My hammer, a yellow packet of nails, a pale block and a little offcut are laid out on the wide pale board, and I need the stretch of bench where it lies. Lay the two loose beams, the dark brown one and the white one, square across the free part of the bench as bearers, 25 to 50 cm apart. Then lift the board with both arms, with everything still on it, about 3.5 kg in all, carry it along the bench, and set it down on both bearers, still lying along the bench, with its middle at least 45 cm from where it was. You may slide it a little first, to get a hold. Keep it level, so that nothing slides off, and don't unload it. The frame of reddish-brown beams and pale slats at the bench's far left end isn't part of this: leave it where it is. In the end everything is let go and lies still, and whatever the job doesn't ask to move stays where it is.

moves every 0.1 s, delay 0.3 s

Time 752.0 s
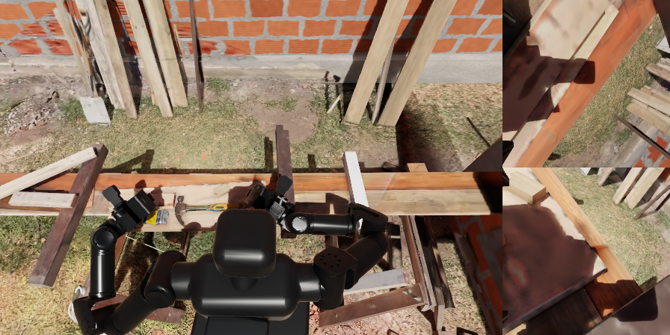C557 R501780399465575556576558470105e602740344 L377780396489570571580465548105e384758279

R501500485499504507500 L497501487505497495500
R501500485499504508500 L496501487504496496500
R501500485500504508500 L497501488504496496500e520511489
R502501485500504507500 L497501488505496495500e521511490
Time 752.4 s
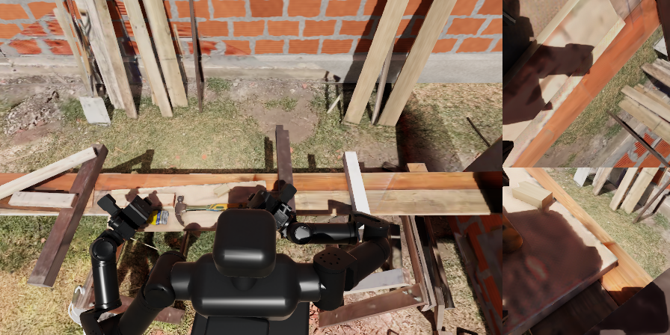C557 R502780393461571558568565466105e604743340 L376780391490565575575456549105e391762273

R501501485499504507500 L497500488506496495500
R501501485499504508500 L497500488505496496500
R501501485500504508500 L497501488504497496500
R502502485499504507500 L497501488505497495500
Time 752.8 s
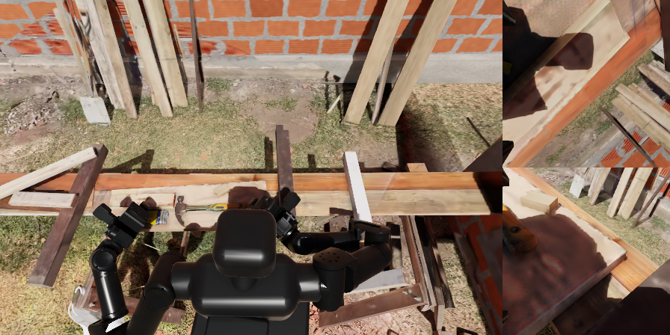C557 R502779387457567560558572462105e605747335 L375781387490561579569448549105e398766268

R502502485499504507500 L496502487505496495500
R502500485500505508500 L497503487505496495500
R502501485499505507500 L497501488504496495500
R501506486500505507500 L496504489505496493500e511496486
